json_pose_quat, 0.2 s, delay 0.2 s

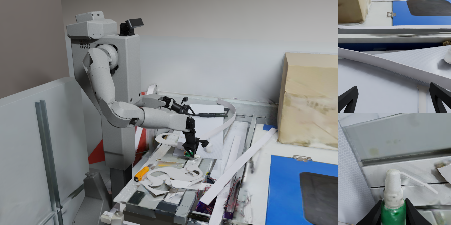R 553 -113 44, 14 14 -98, -16 -97 -17, 28. L 445 235 151, 93 -1 -36, -1 -100 2, 89. Camera 953 -1662 890, -32 88 -34, 94 34 0
{"right": {"position": [0.553, -0.113, 0.044], "rotation": [0.078, -0.991, 0.088, -0.064], "gripper": 0.028}, "left": {"position": [0.445, 0.235, 0.151], "rotation": [0.010, 0.826, 0.003, 0.564], "gripper": 0.089}}

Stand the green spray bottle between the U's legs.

{"right": {"position": [0.552, -0.116, 0.072], "rotation": [0.080, -0.987, 0.094, -0.100], "gripper": 0.000}}
